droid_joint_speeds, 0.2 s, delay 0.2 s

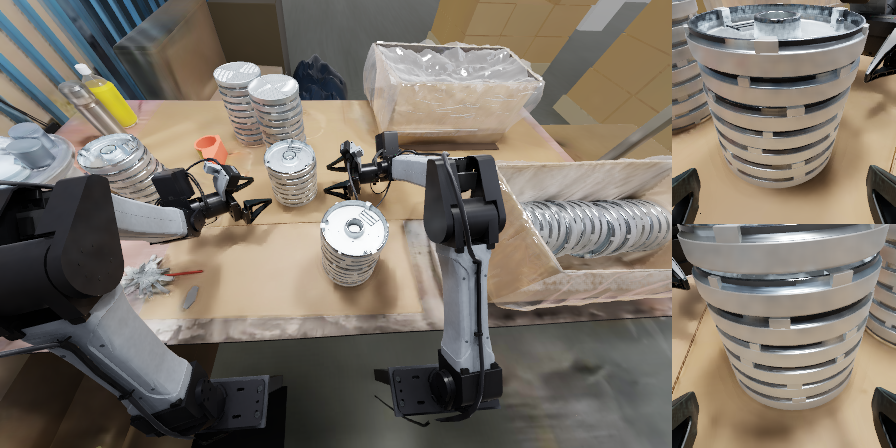R joints 5 142 104 -14 -73 -48, 517 -20 73, 9 97 -24, 99 -11 -5, 97. L joints 13 117 56 31 63 27, 462 181 87, 58 -78 -23, -80 -60 1, 97. Camera 52 2 548, 54 -5 -84, -6 -100 3

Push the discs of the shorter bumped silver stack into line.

[0.00, 0.00, 0.00, -0.01, 0.01, -0.01, 0.00, -0.01, 0.00, 0.00, 0.01, 0.00, -0.01, 0.00]
